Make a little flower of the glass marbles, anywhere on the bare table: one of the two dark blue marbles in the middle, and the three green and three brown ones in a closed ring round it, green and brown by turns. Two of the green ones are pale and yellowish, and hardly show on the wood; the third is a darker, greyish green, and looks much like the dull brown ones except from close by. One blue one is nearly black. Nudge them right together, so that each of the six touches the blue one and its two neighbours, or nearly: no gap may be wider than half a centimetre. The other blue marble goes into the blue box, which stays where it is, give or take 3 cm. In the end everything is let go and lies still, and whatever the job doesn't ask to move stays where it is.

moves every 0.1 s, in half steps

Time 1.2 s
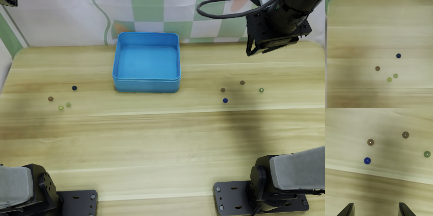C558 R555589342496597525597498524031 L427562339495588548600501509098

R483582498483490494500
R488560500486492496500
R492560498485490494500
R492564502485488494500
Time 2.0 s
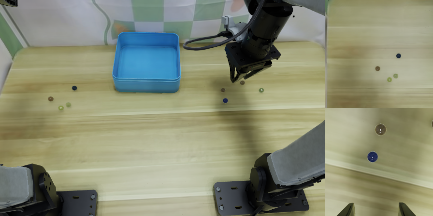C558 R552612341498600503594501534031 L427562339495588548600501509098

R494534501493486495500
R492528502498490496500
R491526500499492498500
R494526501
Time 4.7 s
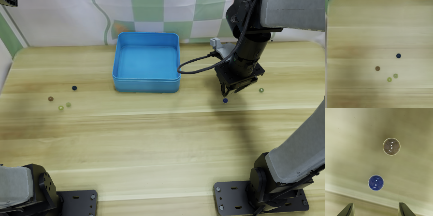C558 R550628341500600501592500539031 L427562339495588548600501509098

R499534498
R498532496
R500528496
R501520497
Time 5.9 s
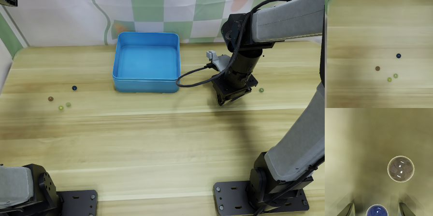C558 R550637341500600500592500539031 L427562339495588548600501509098

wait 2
R501500502500502500495
R501500502500502500495
R501500502500502500494
R501498502500502500494
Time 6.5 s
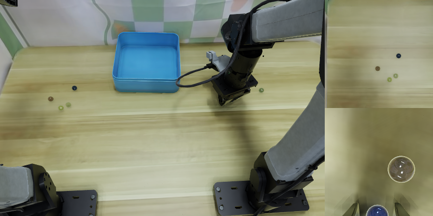C558 R550637341500600500592500539023 L427562339495588548600501509098

R499498503500502500494
R499498503502502499494
R499498503502502499494
R499498503502502499494
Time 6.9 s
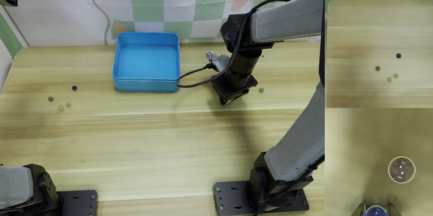C558 R550637341500600500592500539016 L427562339495588548600501509098

R501498502501502502495
R501498502501502502495
R499498503501502502495
R499498503501502502495
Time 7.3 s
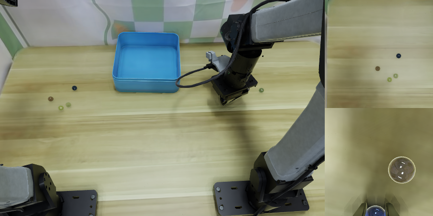C558 R550637341500600500592500540013 L427562339495588548600501509098

R499488510505502502507 L500528504491504500495
R498480517508502502500 L499556507479506500495
R498464517508502502500 L498580513475508500494
R498450517508502502500 L497588515476510502494
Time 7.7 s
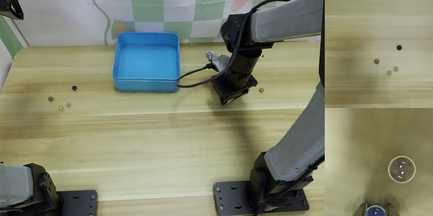C558 R550637340500600499592500540013 L427571340497592539600500508091

R496438523510502501500 L498588513479510503494
R489432522513500502500 L500586509481512503494
R482432517513498502500 L499586507481512503494
R476432511511496503500 L501586506479512503494
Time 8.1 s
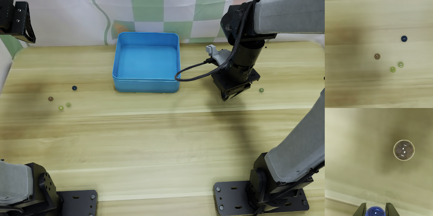C558 R549631340501600499591500541013 L426584341499595530600500504083

R483446514511500503500 L500558504485510501494
R468450504511500503500 L500560504486510503494
R451452490511500503500 L501566506486510503494
R438446482511500503500 L502584504480510502494
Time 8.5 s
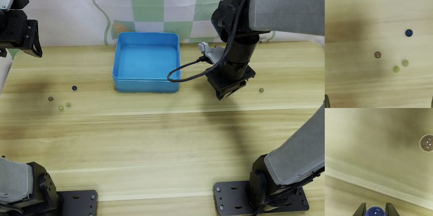C558 R543626337501600499589500546013 L426597342500598521600500500073

R458454494511506503500 L501562502483508502494
R453460489509506504500 L502558499483508502494
R442462482508506502500 L502560504486510503494
R433460478509504504500 L501572502480512502494
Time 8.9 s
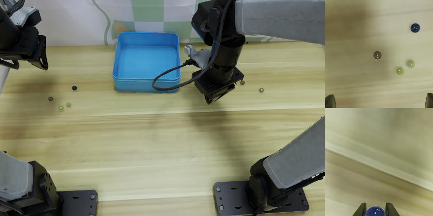C558 R534623332502600498587499549013 L426607342500599512600500498064

R430462477509506504500 L501566497478512501494
R429464475509506504500 L501554497479512503494
R431468474509506504500 L502542499481512503494
R428470473508508507500 L498538501488510502494
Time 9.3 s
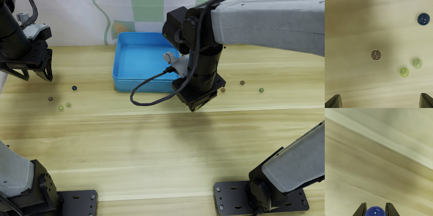C558 R523622325502600499585499553013 L426616341501600500600499494055

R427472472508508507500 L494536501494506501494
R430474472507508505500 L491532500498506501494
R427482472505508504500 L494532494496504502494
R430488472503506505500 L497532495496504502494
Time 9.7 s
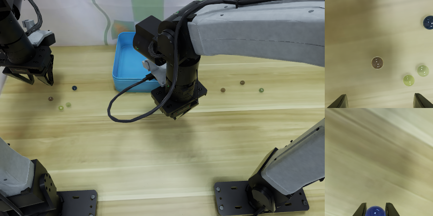C558 R513620319501600501584499555013 L426620342501600499600499491048

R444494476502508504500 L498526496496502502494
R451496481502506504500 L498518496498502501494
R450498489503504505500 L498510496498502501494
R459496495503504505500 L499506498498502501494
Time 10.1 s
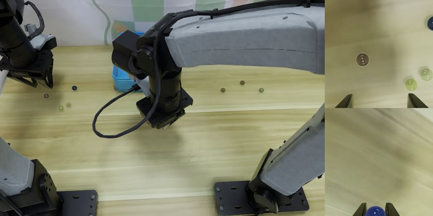C558 R506623314503600500582498557013 L426623342500600499600500491038

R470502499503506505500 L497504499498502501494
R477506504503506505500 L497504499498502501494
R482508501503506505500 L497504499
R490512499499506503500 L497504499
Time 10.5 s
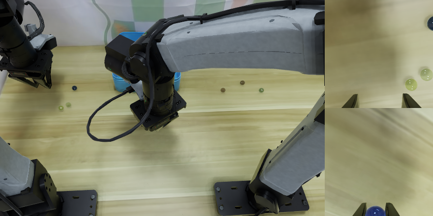C558 R502624314501600501583499556013 L426623342500600499600500491031

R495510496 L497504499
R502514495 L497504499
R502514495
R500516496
